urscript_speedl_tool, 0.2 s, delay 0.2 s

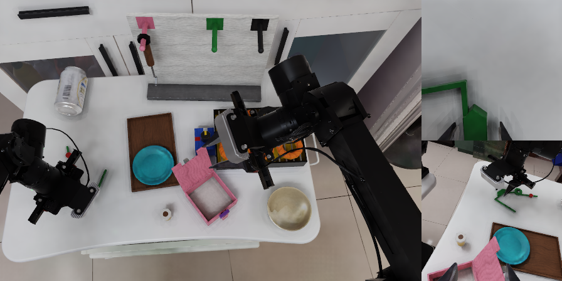R 3 538 191, -85 49 -21, -30 -12 95, 37. L -313 745 165, 19 98 -9, -43 0 -90, 34. Camera 761, 0 93 38, 100 0 0

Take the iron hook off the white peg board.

speedl(in_tool([0.000, 0.000, 0.000, 0.00, 0.00, 0.00]), a=5) # right
rq_move(146) # right
speedl(in_tool([0.013, 0.002, -0.066, 0.00, 0.00, 0.00]), a=5) # left
rq_move(155) # left
